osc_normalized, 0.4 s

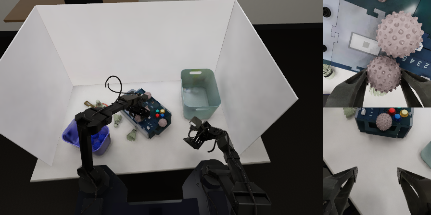R 198 -192 200, 39 51 -77, 79 -61 0, 70. L 370 89 105, 0 -1 -100, -48 -88 1, 44. Camera -186 -22 1054, 55 -3 -83, -6 -100 0

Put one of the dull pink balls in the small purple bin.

[0.000, 0.000, 0.000, 0.000, 0.000, 0.000, -0.99, -0.077, 0.198, 0.292, 0.031, 0.004, 0.010, 0.10]
